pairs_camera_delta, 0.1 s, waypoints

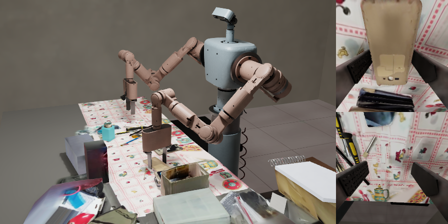R -227 -11 2264, -1 95 32, -39 -30 87, 82. L -51 246 1777, 0 94 34, 81 -20 55, 74. Camera 852, 0 -94 -34

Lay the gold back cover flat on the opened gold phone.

R: position x=+0 y=+0 z=+0 rotation rx=+0.0 ry=+0.2 rz=+0.1 | L: position x=+1 y=-7 z=+0 rotation rx=+0.0 ry=-0.7 rz=-0.4 grip=-12
